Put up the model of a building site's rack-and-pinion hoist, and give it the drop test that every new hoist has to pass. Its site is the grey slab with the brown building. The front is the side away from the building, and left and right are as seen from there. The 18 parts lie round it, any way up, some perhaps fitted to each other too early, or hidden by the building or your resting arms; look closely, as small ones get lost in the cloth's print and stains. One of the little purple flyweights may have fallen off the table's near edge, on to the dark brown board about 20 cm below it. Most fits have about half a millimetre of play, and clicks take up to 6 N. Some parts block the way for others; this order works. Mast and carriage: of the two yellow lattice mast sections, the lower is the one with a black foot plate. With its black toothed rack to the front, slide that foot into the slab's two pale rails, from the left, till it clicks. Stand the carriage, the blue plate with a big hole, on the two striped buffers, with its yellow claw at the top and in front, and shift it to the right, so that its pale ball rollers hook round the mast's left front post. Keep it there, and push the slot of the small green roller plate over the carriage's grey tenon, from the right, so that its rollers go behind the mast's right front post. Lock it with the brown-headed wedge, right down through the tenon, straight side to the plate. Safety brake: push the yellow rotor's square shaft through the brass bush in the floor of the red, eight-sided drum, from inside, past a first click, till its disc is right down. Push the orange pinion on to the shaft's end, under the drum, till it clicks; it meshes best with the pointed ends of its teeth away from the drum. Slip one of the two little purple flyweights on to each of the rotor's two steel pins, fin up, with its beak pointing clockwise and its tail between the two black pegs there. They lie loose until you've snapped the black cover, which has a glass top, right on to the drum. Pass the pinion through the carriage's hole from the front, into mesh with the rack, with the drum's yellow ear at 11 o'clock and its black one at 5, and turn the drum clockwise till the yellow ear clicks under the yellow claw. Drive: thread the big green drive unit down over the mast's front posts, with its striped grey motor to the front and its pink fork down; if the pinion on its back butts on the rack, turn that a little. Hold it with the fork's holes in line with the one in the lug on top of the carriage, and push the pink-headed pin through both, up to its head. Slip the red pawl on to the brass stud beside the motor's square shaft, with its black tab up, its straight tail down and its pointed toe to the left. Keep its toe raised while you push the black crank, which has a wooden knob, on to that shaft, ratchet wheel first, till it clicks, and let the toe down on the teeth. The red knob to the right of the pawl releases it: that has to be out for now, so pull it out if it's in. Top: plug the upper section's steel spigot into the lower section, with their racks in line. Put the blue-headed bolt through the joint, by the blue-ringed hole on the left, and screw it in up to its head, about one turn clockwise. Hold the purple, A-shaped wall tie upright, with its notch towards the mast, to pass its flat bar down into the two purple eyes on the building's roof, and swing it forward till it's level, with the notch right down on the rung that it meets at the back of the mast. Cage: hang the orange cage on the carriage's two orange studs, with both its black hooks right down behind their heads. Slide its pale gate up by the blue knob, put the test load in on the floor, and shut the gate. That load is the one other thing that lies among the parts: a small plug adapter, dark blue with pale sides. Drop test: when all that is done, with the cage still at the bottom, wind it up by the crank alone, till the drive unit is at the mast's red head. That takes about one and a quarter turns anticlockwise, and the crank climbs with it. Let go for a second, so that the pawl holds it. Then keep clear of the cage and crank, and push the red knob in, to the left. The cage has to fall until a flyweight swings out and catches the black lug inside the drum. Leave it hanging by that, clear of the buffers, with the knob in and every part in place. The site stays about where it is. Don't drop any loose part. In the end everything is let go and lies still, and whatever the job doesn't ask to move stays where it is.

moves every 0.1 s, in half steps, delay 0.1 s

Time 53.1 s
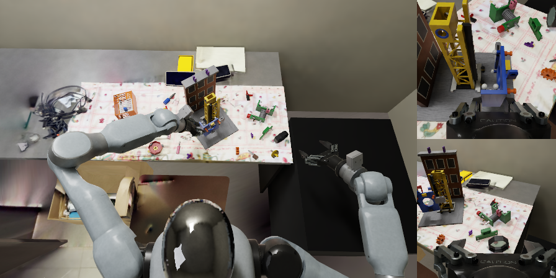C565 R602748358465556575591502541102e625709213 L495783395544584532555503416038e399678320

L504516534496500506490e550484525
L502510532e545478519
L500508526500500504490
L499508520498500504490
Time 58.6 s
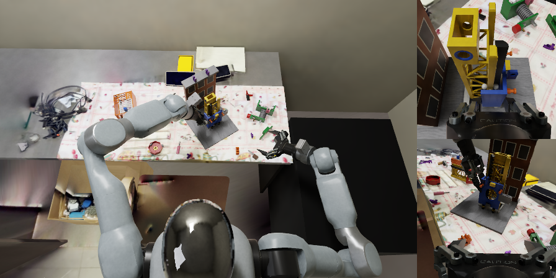C565 R559777377433552553554485583102e622741250 L500789410539588528553503415038e420675330

R425532521508464475500e494496589
R435530518508464473500e494488587
R449530515506464470500e494480587
R467528518508466467500e494472585
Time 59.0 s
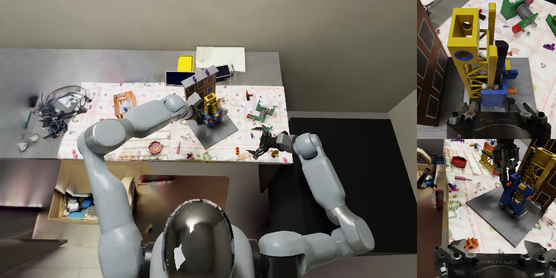C565 R545784381432563537525472593102e621740268 L500789410539588528553503415038e420675330

R481524519508466465500e495464578
R499524520507468461500e495458574
R514520525507472461500e495454569
R528514524507476461500e494450561
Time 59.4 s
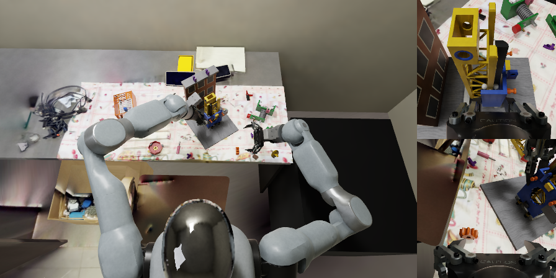C565 R543790385443578526494465593102e620733283 L500789410539588528553503415038e420675330

R542510527505478460500e496448554
R554502529505478460500e495446550
R560496530505482462500e495446540
R566492530506486464500e496448532
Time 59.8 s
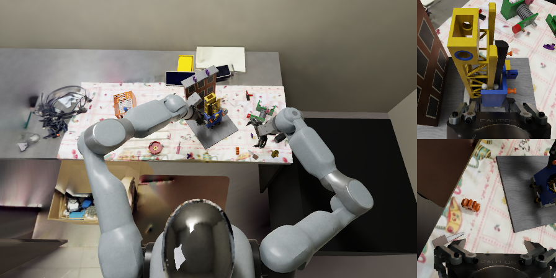C565 R553792390464591522469466589102e619722294 L500789410539588528553503415038e420675330

R566486528506488468500e496452528
R566482526504490470500e497456522
R562482522502492472500e495460520
R553480521503494478500e497466516
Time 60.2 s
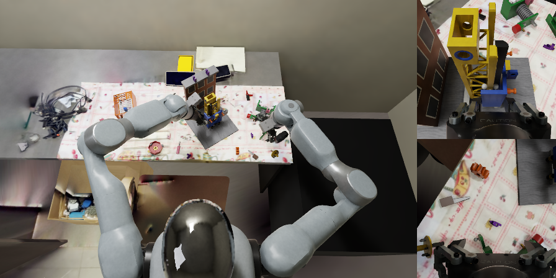C565 R566789395485596523454473585102e618713299 L500789410539588528553503415038e420675330

R543482515503496482500e499472510
R535486512501498486500e499480508
R520492507499498492500e498488504
R506498504e500496502
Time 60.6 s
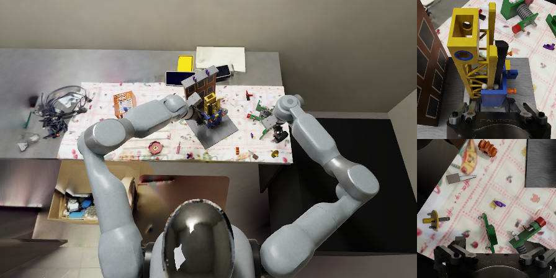C565 R574786398495597524449477583102e618708301 L500789410539588528553503415038e420675330

hold
hold
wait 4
R498500500497492490460
R494500498495484480460
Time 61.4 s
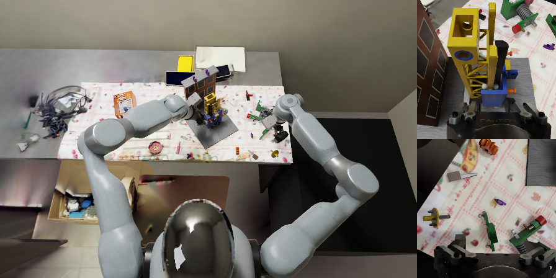C565 R575786398498597523447479582097e617707303 L500789410539588528553503415038e420675330

R486498501494482476460
R490498501494482476465e472468538
R490500501493480478477e472460536
R494496502492480476488
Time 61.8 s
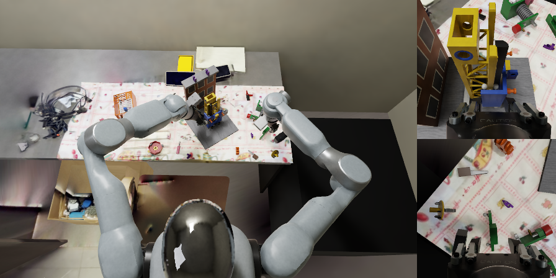C565 R573786398511598519435493575045e612704309 L500789410539588528553503415038e420675330

R496498500497490486500
hold
hold
hold
